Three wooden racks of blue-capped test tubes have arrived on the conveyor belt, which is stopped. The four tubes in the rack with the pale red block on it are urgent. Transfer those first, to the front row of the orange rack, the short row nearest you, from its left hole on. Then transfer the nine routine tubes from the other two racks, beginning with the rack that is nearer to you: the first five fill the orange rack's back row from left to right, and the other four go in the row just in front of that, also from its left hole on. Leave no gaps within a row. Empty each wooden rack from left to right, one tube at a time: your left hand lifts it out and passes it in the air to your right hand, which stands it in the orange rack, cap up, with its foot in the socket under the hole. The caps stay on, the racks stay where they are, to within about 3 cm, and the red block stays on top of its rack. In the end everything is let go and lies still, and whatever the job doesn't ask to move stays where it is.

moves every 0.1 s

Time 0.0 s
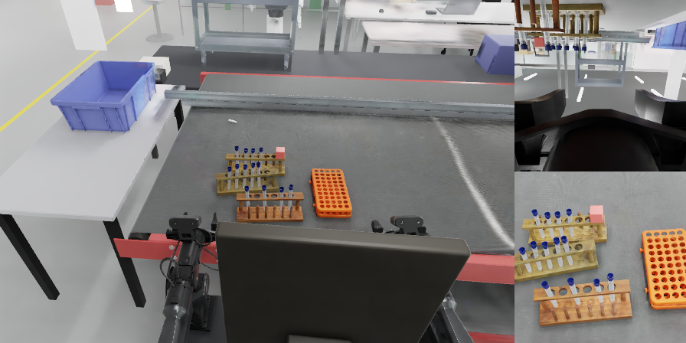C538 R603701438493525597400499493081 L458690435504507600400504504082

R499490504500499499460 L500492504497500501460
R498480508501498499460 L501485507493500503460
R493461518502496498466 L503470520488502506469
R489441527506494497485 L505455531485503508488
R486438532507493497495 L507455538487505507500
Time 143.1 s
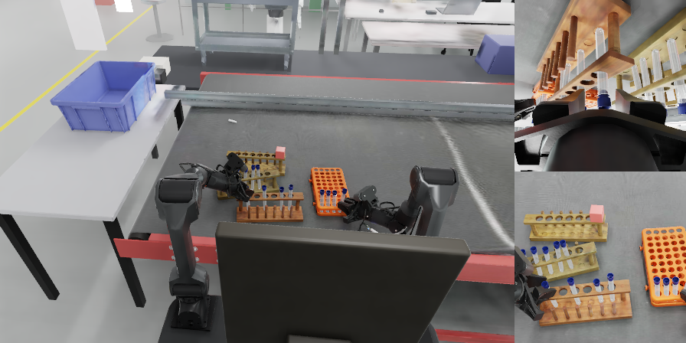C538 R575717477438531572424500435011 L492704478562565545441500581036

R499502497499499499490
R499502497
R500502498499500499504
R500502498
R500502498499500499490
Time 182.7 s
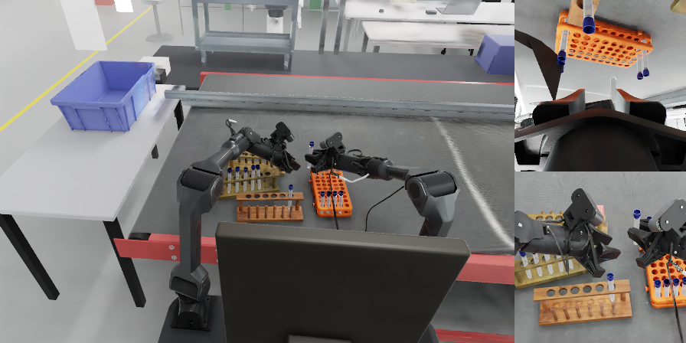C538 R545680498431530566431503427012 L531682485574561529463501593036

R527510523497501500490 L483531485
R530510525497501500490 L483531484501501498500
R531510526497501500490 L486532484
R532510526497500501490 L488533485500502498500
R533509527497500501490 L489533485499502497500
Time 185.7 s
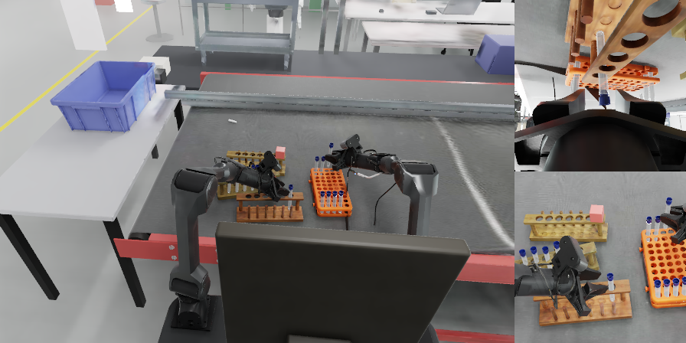C538 R569702528431532564432501427011 L524702478576558529465500594036

hold
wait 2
R499503499 L502502502501499500500
R499505499 L503503504
R499507499 L504504507501498501500
R499509499500500500504 L506503507
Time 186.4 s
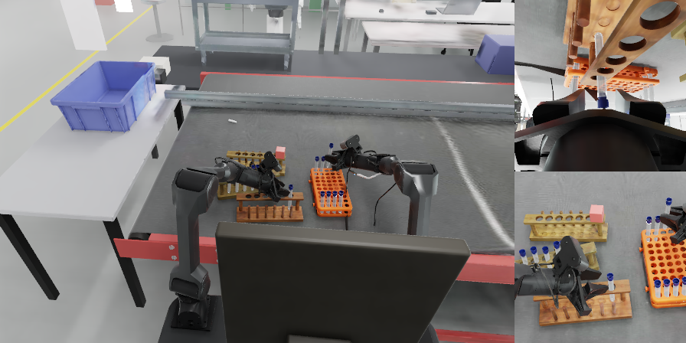C538 R569702527431531565432499427011 L524703478576558529465500594036

R499511499500500500490 L508501506
R499512500 L508500505
R499513500 L509500505
R500514500 L509499505
R499513499 L508499504
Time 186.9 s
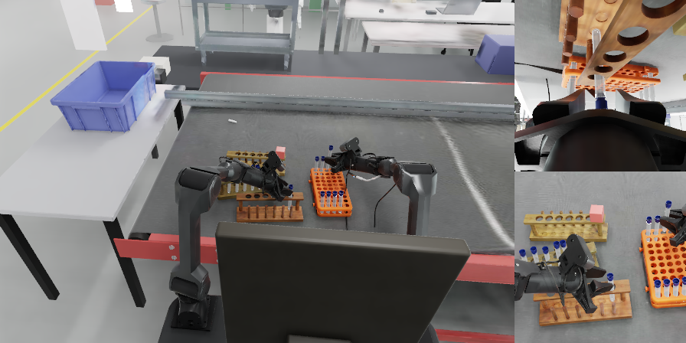C538 R569705528431531566431499428011 L527704480576558529465499594036

R499513499 L509499504
R499513499 L509499504
R499512498 L509498504
R498512498 L506498502
R498512498 L505497500500499499500
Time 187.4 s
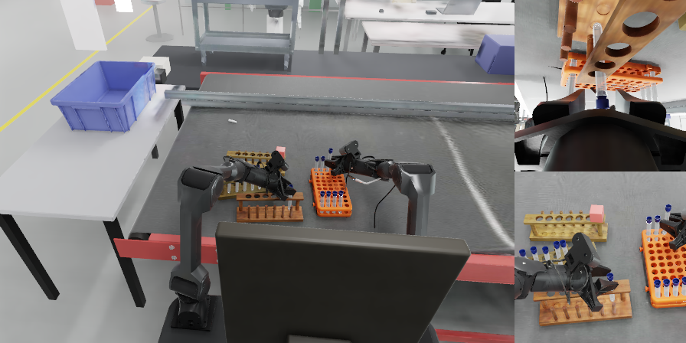C538 R569709528432532566430499428011 L530704481576558529465500594036

R498511498 L503498499
R498511498 L503498499
R498511497 L503497499
R497510497 L503498499
R497510497501497500490 L502498499
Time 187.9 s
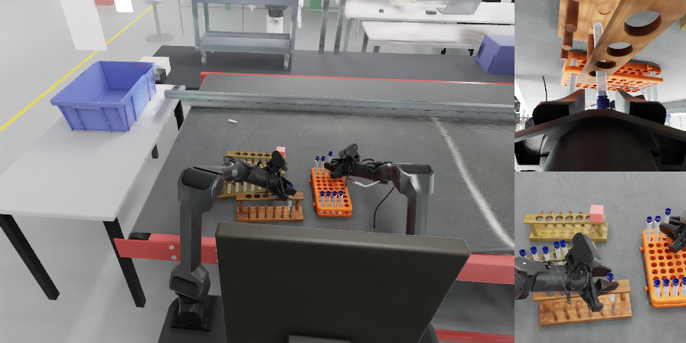C538 R569712528433533566430499429011 L530704480576558529465500594036

R497510497501497500490 L502498500
R497510497501497500490 L501498500
R496509497501497500490
R496509498502497501490
R496508498502497501490
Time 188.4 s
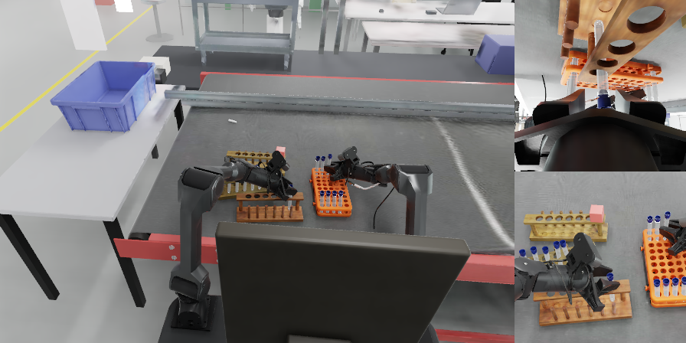C538 R569716528433533567430500429011 L531704481576558529464500593036

R496506497501497501490
R496503496501497501490
R496501496501496501490
R495500496501496501490
R495500496501496501490
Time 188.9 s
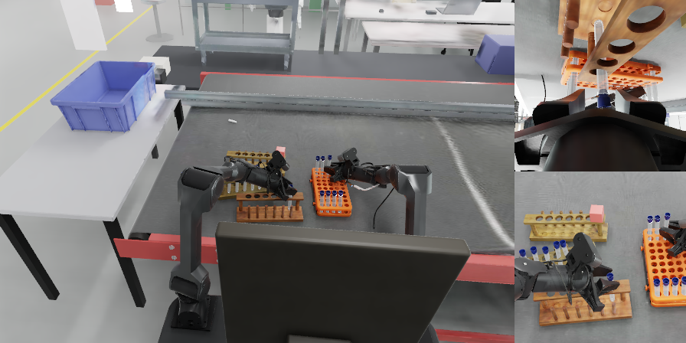C538 R569717528433533567429500429011 L530704480576558530464500593036

R496500496502496500490
R496501497501497500490
R498500498
R499500498
hold
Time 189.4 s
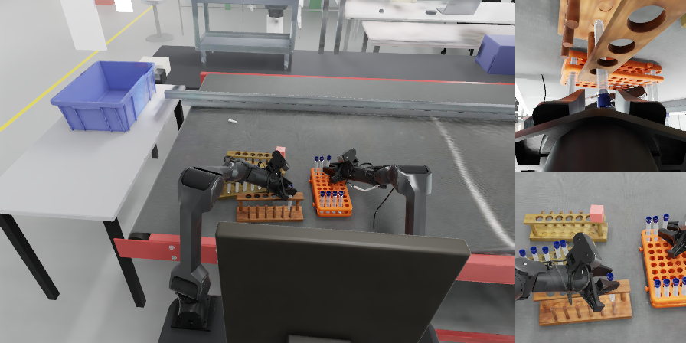C538 R568717528431532565432500427011 L530703480576558530464500593036

hold
hold
hold
R500500500500500500514 L500500500500501500474
R500500500500500500513 L500500500500501500474
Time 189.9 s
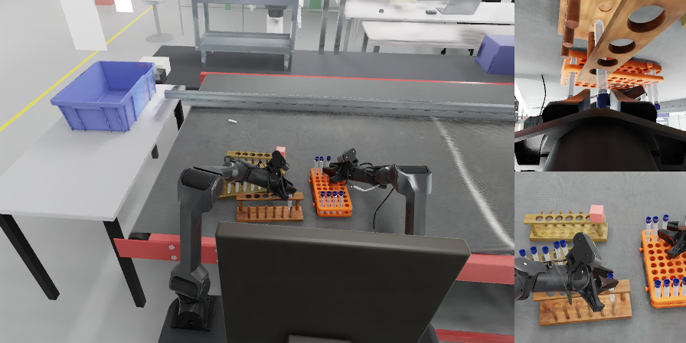C538 R568717527431532565432500427018 L530703480576558530464500593019

R500500501500500500509 L500500500500501500487
hold
hold
hold
R508498495 L500490500500500500505
R516496489 L500481500
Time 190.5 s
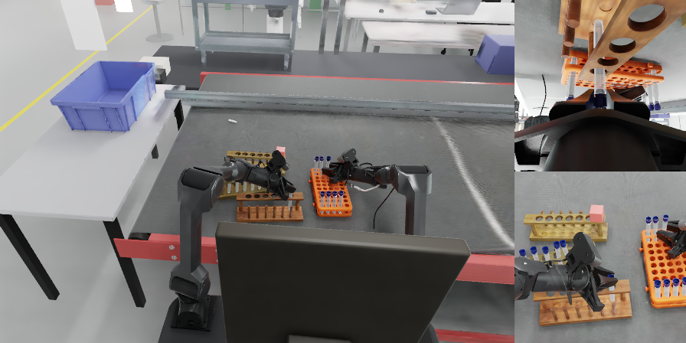C538 R568717527430532564432500427023 L530703480576558529464500593014

R521479483 L500467500
R523462481 L500456500
R514445478 L500451499
R505437475 L499451500
R493451470 L499456497
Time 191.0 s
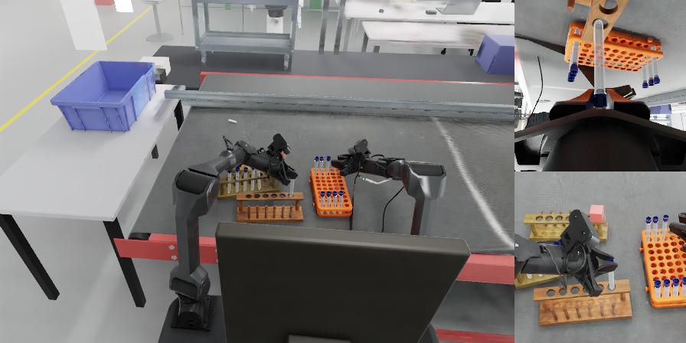C538 R574699519430531564433501426023 L531685480577558528465501594014

R485468468 L498460496
R480482468498503501500 L499462494
R485492479498503501500 L500472497502498499500
R486493480498505501500 L507478508502497499500
R485492478498505500500 L514481519503496499500
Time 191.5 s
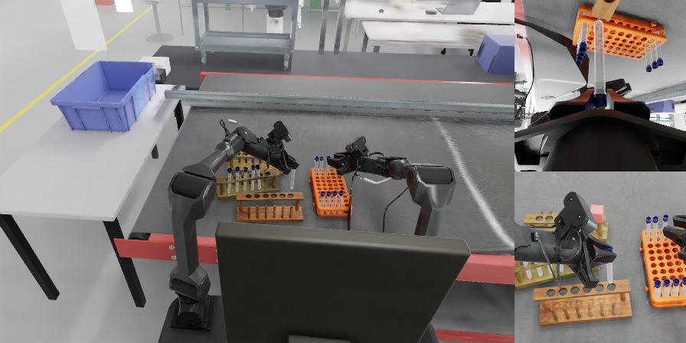C538 R566690506429531563434500425023 L531673477577559526467501594014

R482491473498505500500 L519482525502495498500
R487494482499504500500 L514490521501495498500
R489496484498504500509 L515497525501496498500
R490498484498505500509 L516499529502496499500
R489498483498505500500 L517499531503495498500
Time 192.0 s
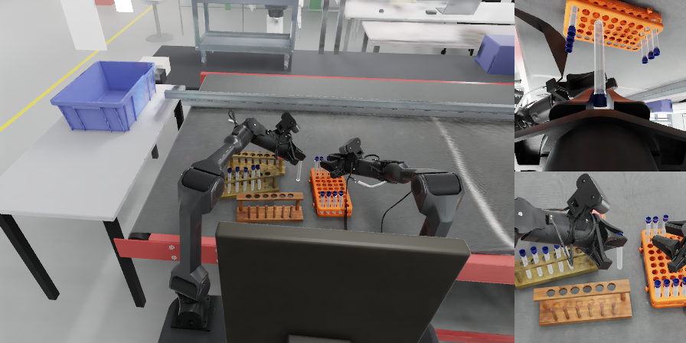C538 R558684496429530564433501426031 L537671484576559527466502594014

R490499485498504500500 L515499528503495498500
R493501490497504499500 L513497524503495498500
R495504492497504499500 L511495521503496498500
R497505494497504499500 L509493519504496498500
R498507496497504499500 L508493517504496497500
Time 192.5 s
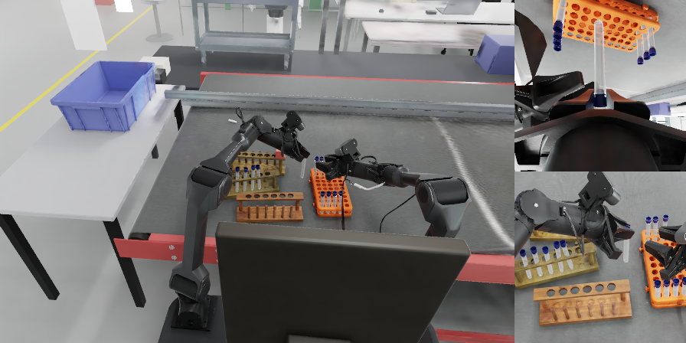C538 R554681490430529565433502426031 L541673490575560527465502593014

R499507497497503499500 L507492516504496497500
R499507498497503499500 L507492516504496497500
R499507497497503499500 L507491515504496497500
R499508498496504499500 L507491514505496497500
R501509500496504499500 L505490512505496497500
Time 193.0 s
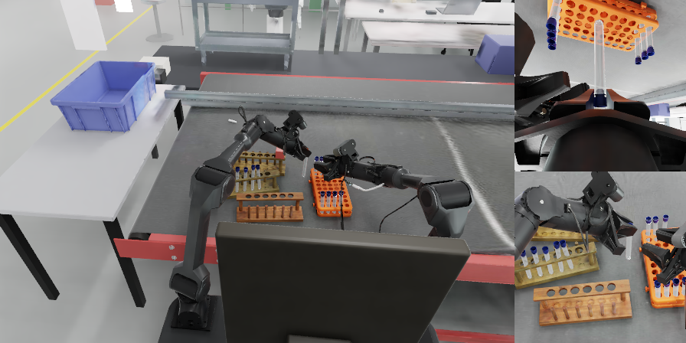C538 R552680487430529565433502426031 L542674493575561527464503593014

R503510502496504499500 L504489511505496497500
R504511504496503499500 L503489510505496497500
R503511504496503499500 L503489510505496497500
R503511504496503499500 L503489509505496497500
R503511504497503499500 L503489509505496497500
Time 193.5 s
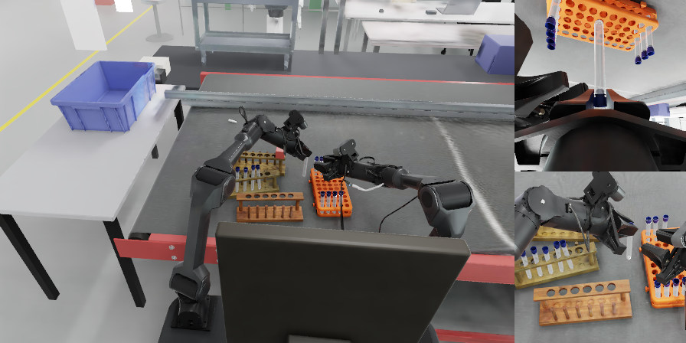C538 R552680487430529566432501427031 L543674493575560527464503593014

R503510503497502499500 L503490509505496497500
R502509502 L501491508504497497500
R501507502 L500493506503498498500
R500506501 L500495503
R500503501 L500496501
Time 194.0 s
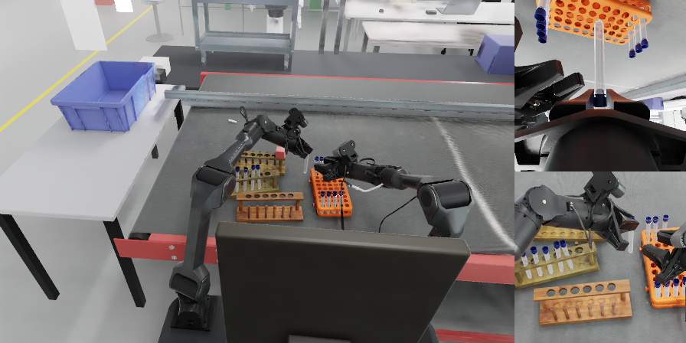C538 R553682488432531566430500428031 L543672495575558532461500592014

L500497500
L500498500
hold
hold
R492499504
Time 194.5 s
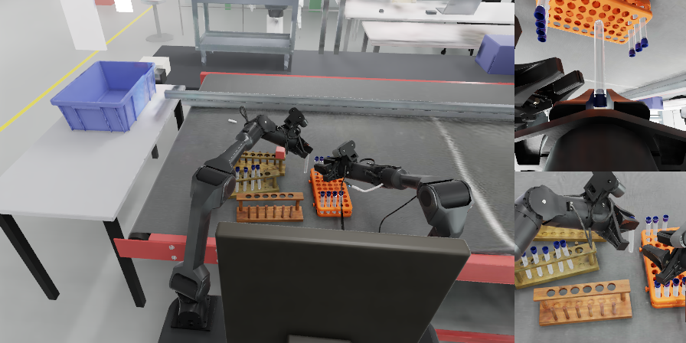C538 R553682488432532566430500428031 L544672495575558532461500592014

R484498508
R477496513
R474493518
R477492518
R482492518
